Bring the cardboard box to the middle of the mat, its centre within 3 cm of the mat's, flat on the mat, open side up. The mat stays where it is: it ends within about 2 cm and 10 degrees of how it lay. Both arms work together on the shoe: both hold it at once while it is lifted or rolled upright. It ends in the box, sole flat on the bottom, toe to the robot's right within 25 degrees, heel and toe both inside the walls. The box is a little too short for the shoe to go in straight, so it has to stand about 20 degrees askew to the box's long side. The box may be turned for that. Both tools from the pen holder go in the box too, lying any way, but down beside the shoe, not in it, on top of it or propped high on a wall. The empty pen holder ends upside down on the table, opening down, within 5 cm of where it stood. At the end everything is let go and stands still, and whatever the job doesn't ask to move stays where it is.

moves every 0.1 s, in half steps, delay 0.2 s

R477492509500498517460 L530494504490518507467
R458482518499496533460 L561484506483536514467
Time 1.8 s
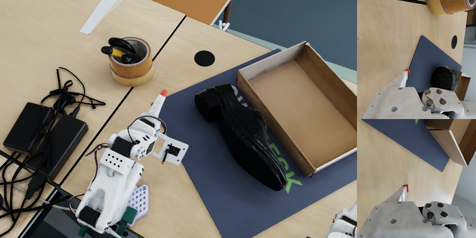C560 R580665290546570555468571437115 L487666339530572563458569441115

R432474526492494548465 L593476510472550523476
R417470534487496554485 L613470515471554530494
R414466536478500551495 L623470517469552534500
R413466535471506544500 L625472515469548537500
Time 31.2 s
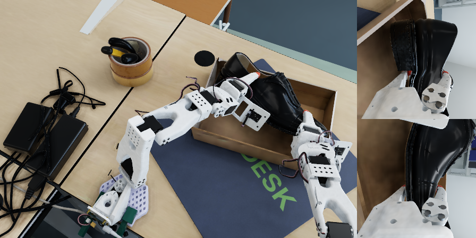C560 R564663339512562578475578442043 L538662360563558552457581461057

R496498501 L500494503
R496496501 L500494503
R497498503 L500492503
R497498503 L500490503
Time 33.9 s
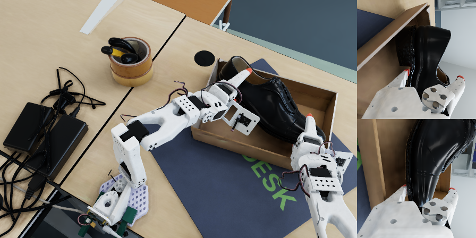C560 R563662331511565576475575439061 L531660355562557553458582461077

R481444468492498503500 L470448457486500509500
R467458474477496509500 L471452447480500509500
R438476498466492517500 L472476423470500510500
R417498519455492520500 L473504401461502512500
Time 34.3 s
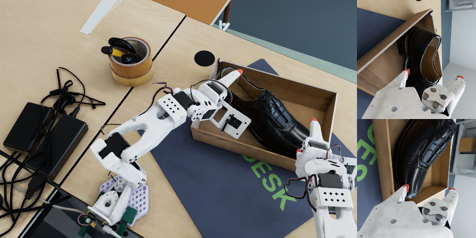C560 R559653323508571570474569432061 L523653348555568547451573452077

R413524527449494515500 L470522396459504519500
R420532528456496508500 L470532396461508523500
R441538521469498503500 L472534400468510524500
R459534516479502502500 L472536408473514527500
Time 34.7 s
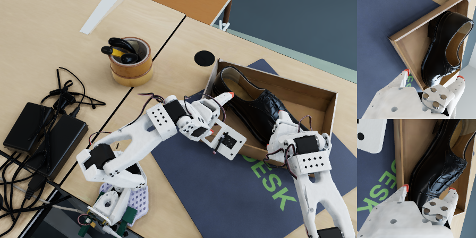C560 R543654326496590543471540413061 L517654330546585526444551434077

R480518509489502500500 L471538413479518530500
R494504506 L472538414483520531500
L476530430490520524500
L479524447496518521500
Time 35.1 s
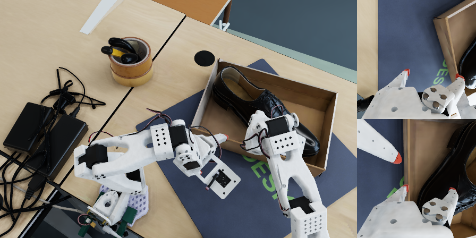C560 R536659329495595531470528409061 L511662311528596505430524433077

L487512470499512513500
L494504489500506506500
L496500496
L499500496
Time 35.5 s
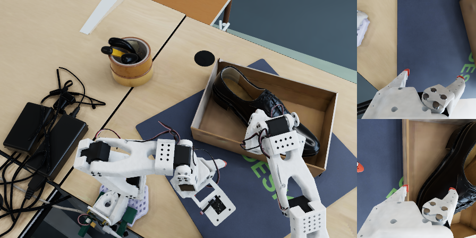C560 R535659329495595531470528409061 L509666302519598499423514438077

L499500496
L497498494
L499498496
L499498496
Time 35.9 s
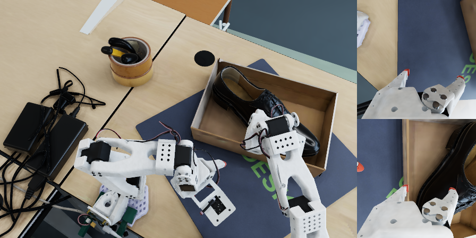C560 R535659329495595531470528409061 L509666302518598499422514438077

L499498496
L499500496
L499500496
L499498496
L499498496
R499510499500500500468 L499508496500502500460
R500520497497500500468 L499518496500502500460
R497526497499500501478 L499528496500502500460
R496530499500500500494 L499534496500502500473
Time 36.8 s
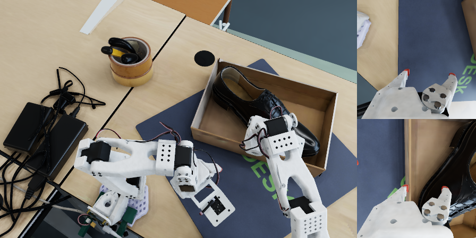C560 R536662328496596528470525408043 L508667302517599499422513438056

R497528497 L496534496500502500485
R496520499500500500500 L497530497500502500494
R496506499 L499522496
R496498501 L499514496
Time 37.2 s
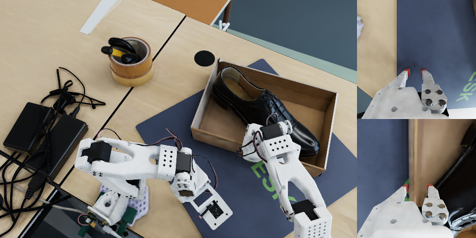C560 R536668327496597525469523408029 L509674302518598499423514438021

R497496503 L494514494
R497494503 L490514496500502508500
R497496503 L489512497500502508500
R497496503 L487512496502504510500
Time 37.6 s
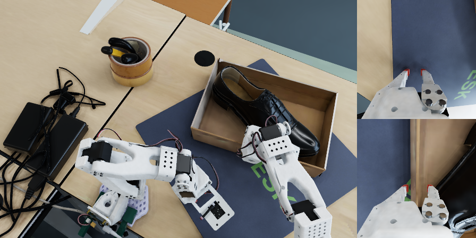C560 R536669327497597524469522407029 L510675302523597499423517438021

R497496503 L487512496500504508500
R497496503 L487512496500502508500
R497494503 L487512496500502508500
R497494503 L487512496500504508500
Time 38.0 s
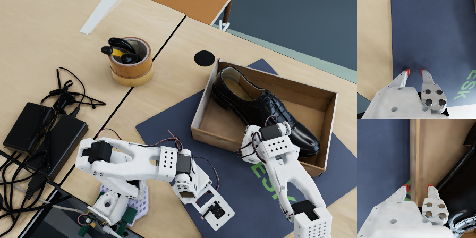C560 R536669327497597525469522408029 L510675302523597499423517438021

R497496503 L489512497500504508500
R497498500 L487512496502502510500
R497496500 L487512496500502508500
R497494503 L489512497500504508500
R497494503 L487512496502504510500
R497494503 L487512496500502508500
R497494503504500501470 L487514496500502508500
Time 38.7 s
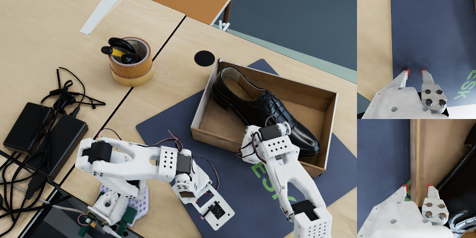C560 R536669327497597524469522407029 L510675302523597499423517438021

R497494503504500501470 L487516496502504510500
R496494504504500501482 L487516496502504510500
R496494501503498500494 L487518496502502510500
R496490496501496501494 L486518497500502511500
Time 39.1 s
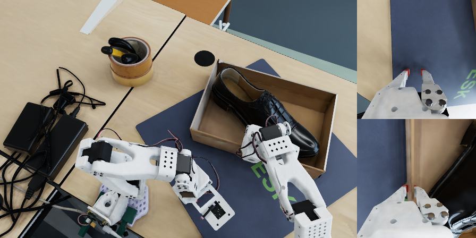C560 R536669328496596526469524408006 L511675302524597499424518438021

R494484492500496500494 L484516496500504511500
R487482476500492500494 L483516497500504511500
R481478462501488501494 L483516497502502513500
R473478454507484504494 L483518497502502513500
